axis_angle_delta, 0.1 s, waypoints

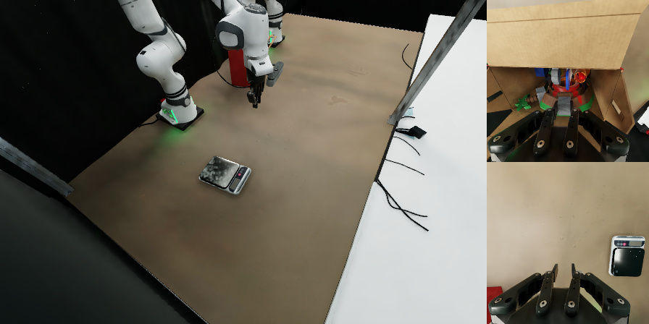R 420 -441 202, 0 0 -100, 14 -99 0, 35. L 54 -26 222, -33 4 -94, 21 -97 -11, 31. Camera 811 -1087 771, -37 48 -80, 84 54 -6

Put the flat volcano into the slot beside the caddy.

right position: 0.0 0.0 0.0; rotation: -0.82 0.03 -0.58 0.6; gripper: 3.5
left position: -0.1 -0.1 -1.2; rotation: -0.28 0.75 -0.60 0.2; gripper: 0.0
